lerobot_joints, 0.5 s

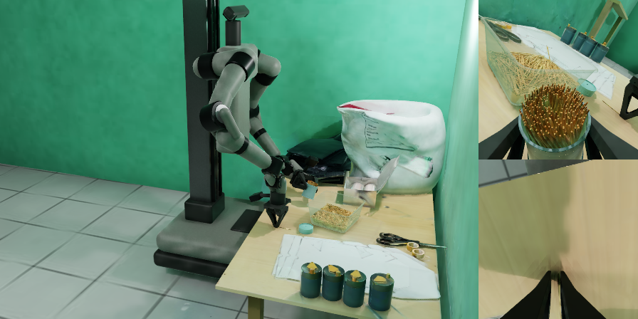R joints -11 62 -59 -108 -80 -25 -48, 275 -204 12, -1 -1 -100, 19 98 -1, 8. L joints 30 34 -20 -93 28 -24 -44, 350 34 68, 56 -83 -5, -75 -53 40, 48. Torso joints 307. Base. Camera 689 -1746 848, -32 88 -34, 94 34 0
{"right_j1.pos": -10.9, "right_j2.pos": 62.3, "right_j3.pos": -58.5, "right_j4.pos": -107.6, "right_j5.pos": -80.2, "right_j6.pos": -24.8, "right_j7.pos": -47.8, "right_grip.pos": 9, "left_j1.pos": 29.9, "left_j2.pos": 33.6, "left_j3.pos": -19.7, "left_j4.pos": -92.7, "left_j5.pos": 27.6, "left_j6.pos": -24.1, "left_j7.pos": -44.2, "left_grip.pos": 53, "t1.pos": 307.2, "forward.pos": 0.0, "left.pos": 0.0, "turn_left.pos": 0.0}

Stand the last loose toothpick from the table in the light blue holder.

{"right_j1.pos": -10.9, "right_j2.pos": 62.8, "right_j3.pos": -58.5, "right_j4.pos": -108.0, "right_j5.pos": -79.9, "right_j6.pos": -24.4, "right_j7.pos": -47.6, "right_grip.pos": 0, "left_j1.pos": 29.9, "left_j2.pos": 33.6, "left_j3.pos": -19.7, "left_j4.pos": -92.7, "left_j5.pos": 27.6, "left_j6.pos": -24.1, "left_j7.pos": -44.2, "left_grip.pos": 46, "t1.pos": 307.2, "forward.pos": 0.0, "left.pos": 0.0, "turn_left.pos": 0.0}
